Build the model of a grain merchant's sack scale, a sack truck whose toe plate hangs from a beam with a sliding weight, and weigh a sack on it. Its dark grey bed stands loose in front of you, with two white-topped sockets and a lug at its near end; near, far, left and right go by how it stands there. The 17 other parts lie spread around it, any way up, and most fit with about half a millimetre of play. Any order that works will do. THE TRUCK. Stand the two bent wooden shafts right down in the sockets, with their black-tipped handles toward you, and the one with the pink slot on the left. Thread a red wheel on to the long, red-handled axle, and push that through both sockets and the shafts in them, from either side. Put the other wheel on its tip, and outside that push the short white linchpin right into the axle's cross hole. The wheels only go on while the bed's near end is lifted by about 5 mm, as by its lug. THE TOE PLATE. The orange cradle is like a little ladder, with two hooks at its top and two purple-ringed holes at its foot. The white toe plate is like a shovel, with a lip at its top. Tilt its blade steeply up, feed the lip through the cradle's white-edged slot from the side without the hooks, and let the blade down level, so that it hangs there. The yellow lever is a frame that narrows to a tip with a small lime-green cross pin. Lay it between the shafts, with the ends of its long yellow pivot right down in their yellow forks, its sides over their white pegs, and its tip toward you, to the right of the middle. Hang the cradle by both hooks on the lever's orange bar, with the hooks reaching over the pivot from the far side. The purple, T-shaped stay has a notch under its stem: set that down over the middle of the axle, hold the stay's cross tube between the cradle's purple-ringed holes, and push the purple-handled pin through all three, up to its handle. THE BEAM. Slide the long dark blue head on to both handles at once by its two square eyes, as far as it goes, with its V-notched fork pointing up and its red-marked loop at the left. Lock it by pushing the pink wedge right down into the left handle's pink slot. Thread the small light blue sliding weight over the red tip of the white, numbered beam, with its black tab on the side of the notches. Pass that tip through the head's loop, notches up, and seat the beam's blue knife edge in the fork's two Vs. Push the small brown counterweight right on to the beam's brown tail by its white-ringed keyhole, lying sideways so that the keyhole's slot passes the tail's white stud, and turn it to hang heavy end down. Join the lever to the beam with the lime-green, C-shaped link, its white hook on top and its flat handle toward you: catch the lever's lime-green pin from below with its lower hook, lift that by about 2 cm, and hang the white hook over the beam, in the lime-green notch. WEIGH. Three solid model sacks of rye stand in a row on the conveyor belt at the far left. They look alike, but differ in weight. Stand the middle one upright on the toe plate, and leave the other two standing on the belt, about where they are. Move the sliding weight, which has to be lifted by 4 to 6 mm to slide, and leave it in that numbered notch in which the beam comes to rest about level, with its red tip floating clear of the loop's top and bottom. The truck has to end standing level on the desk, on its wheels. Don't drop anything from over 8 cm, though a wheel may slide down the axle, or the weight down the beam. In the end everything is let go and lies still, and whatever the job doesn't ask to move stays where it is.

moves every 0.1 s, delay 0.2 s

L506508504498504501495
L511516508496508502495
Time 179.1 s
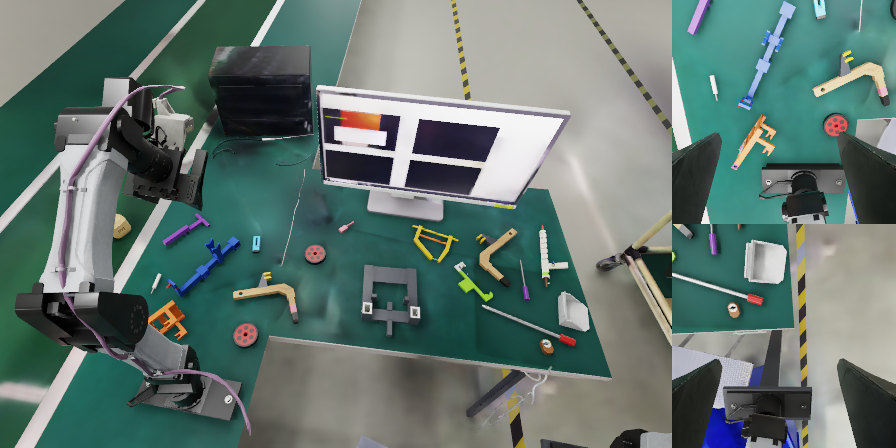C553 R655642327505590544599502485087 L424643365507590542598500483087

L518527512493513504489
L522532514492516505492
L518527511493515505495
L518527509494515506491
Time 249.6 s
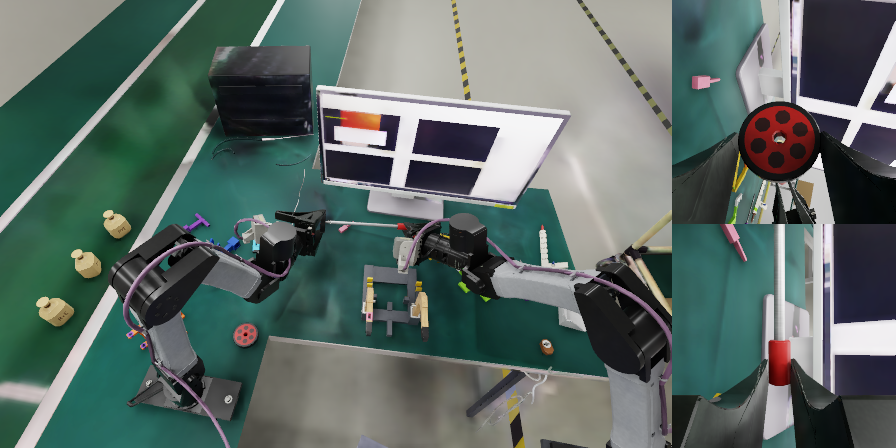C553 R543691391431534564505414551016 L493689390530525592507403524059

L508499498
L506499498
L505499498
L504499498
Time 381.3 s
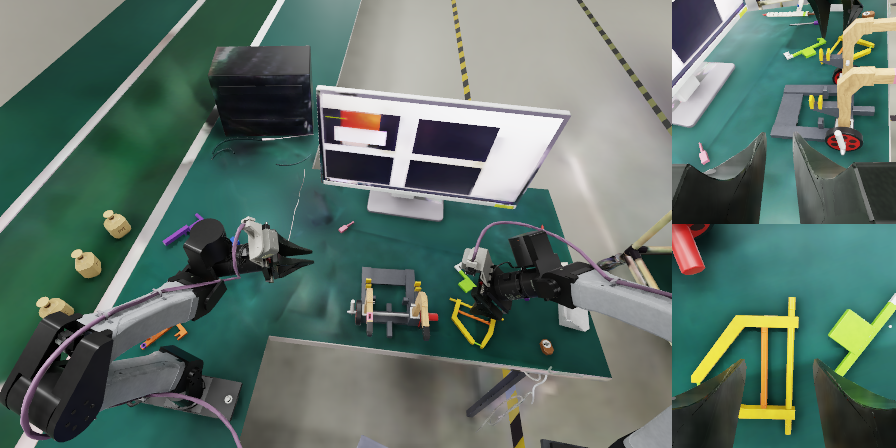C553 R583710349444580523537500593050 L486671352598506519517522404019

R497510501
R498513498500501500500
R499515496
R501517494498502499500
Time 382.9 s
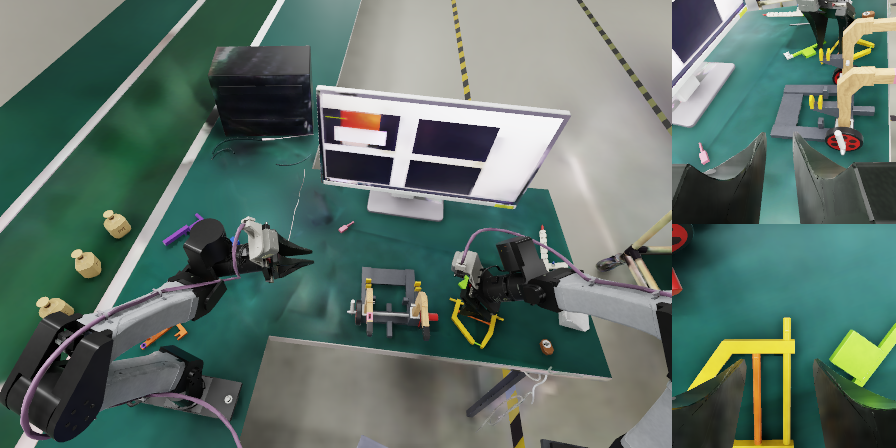C553 R579717352444579525540499592050 L486671352598506519517522404019

R503506494
R502504497
R501501499
R500501499
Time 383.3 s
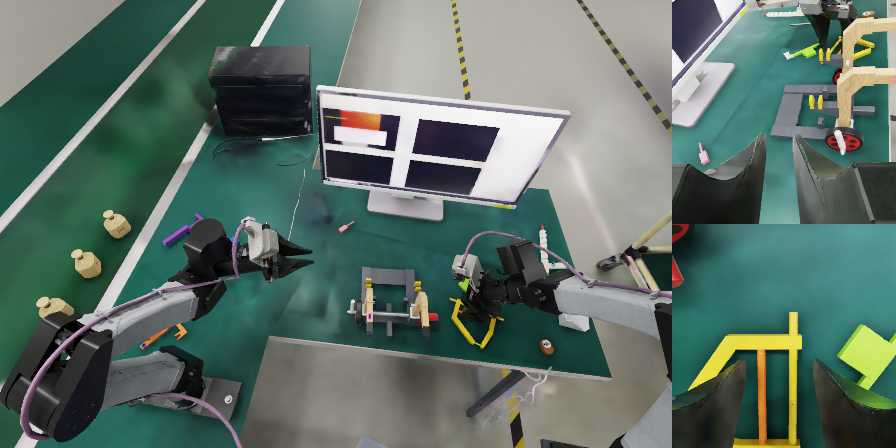C553 R580718350445580524540500592050 L486671352598506519517522404019

R500500500
R500500500500500500460
R500500500500500500460
R500500500500500500468
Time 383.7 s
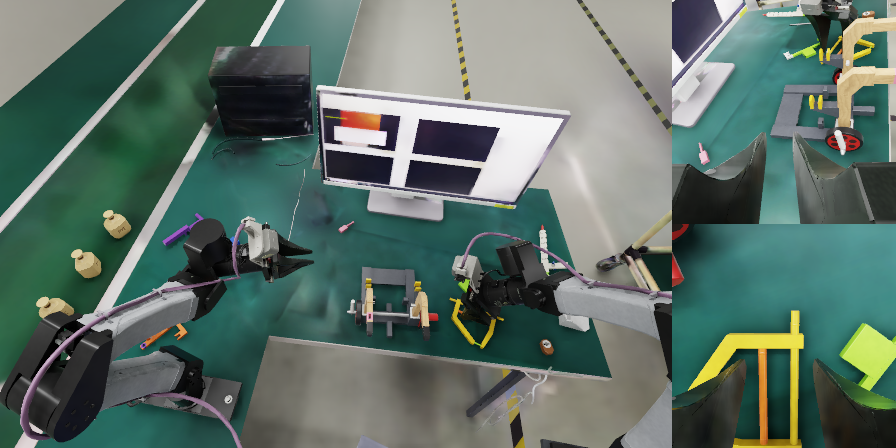C553 R580719350445580524540500592033 L486671352598506519517522404019

R500500500500500500472
R500500500500500500472
R500500500500500500472
hold
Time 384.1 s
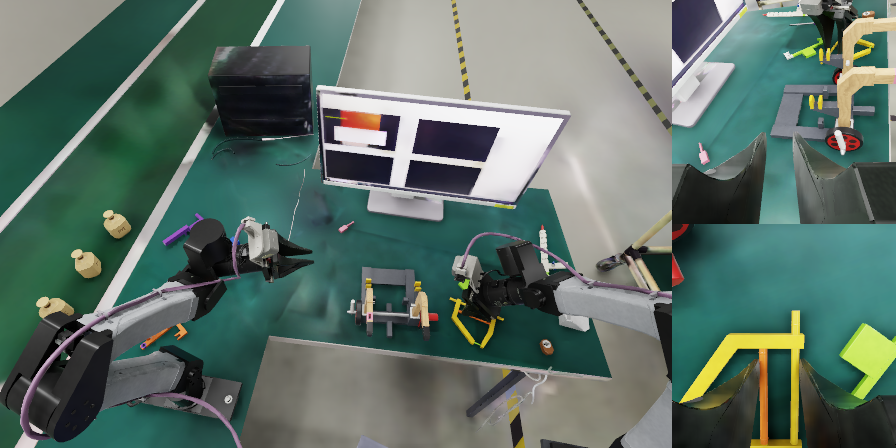C553 R580719350445580524540500592030 L486671352598506519517522404019

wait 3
R500488500
R501477500
R505462514
R507448531503500501490
R488438550510496504490
R471437557514493505490
R457446546513489504490
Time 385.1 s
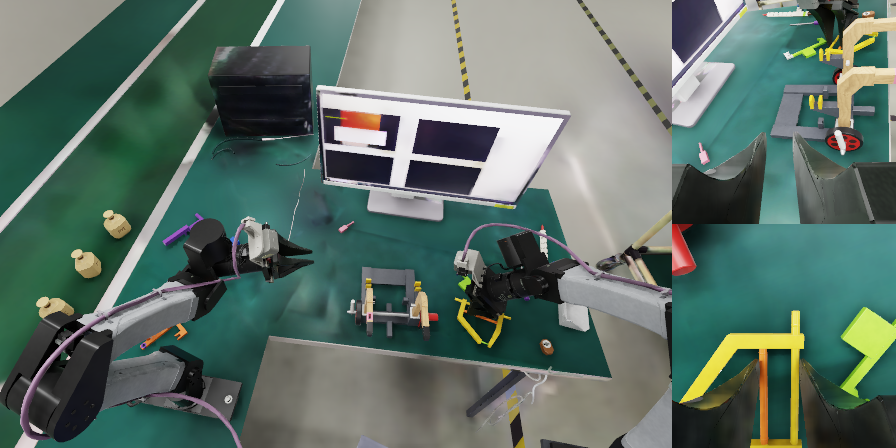C553 R582709353448583520541503591030 L486671352598506519517522404019

R450455535511487503490
R444455527510487502490
R442453524511487503490
R448458518510489503490
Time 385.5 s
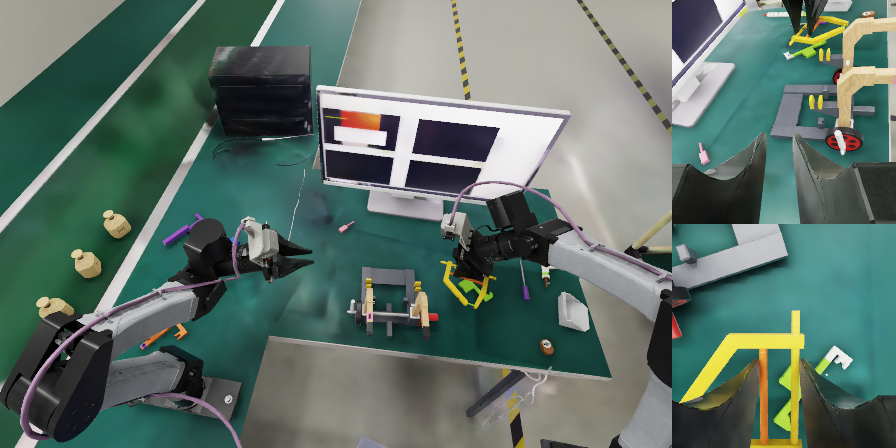C553 R567695367444580522530495595030 L486671352598506519517522404019

R455463512509490502490
R460469508508491501490
R474477507507494501490
R473478504506494502490
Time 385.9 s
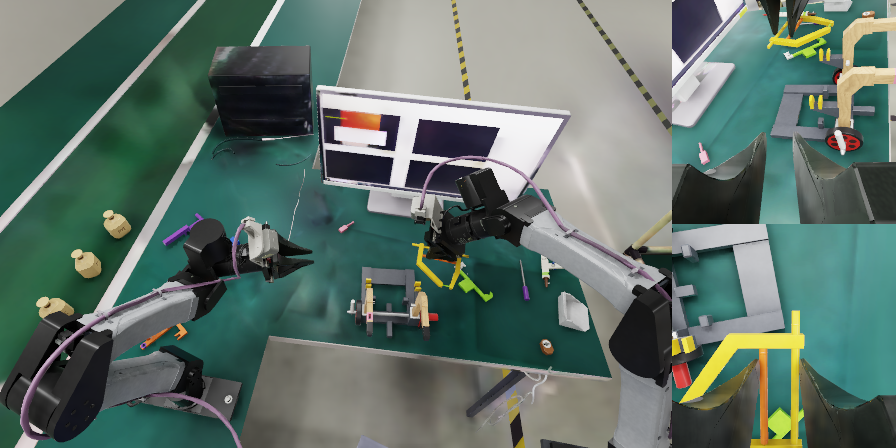C553 R551685371440578520519490598030 L486671352598506519517522404019

R471476500505494502490
R462473498506492502490
R470477497506493502490
R470483492505493502490
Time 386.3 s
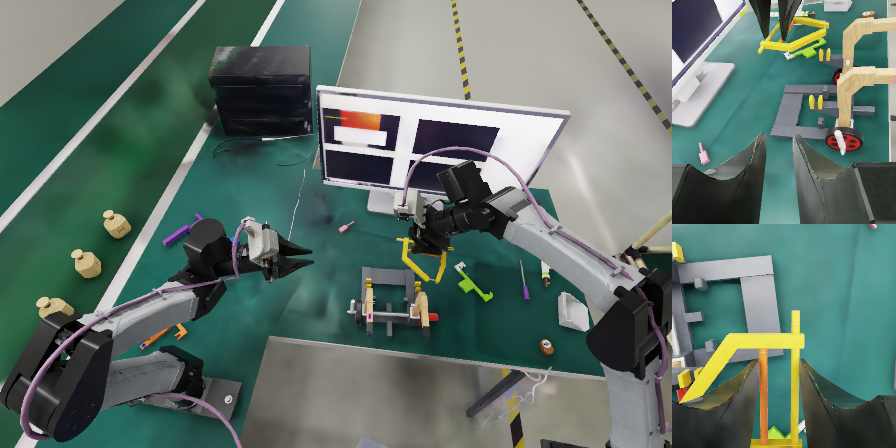C553 R543682371439577519515487598030 L486671352598506519517522404019

R471488488502494500490
R470490487501494500490
R475500485498495500490
R485507486496497499490
